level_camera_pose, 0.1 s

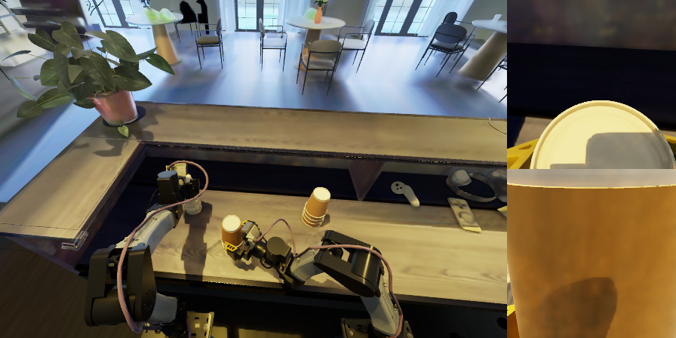R -64 715 345, -85 5 53, 53 0 85, 80. L -265 636 528, -5 46 89, 100 -1 6, 59. Camera 811, 0 73 69, 100 -1 0
R484679336415505553553500585080 L434659382495546589600499506059

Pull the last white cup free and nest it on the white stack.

R484678337415504553553500585077 L434662381495548587600499506055
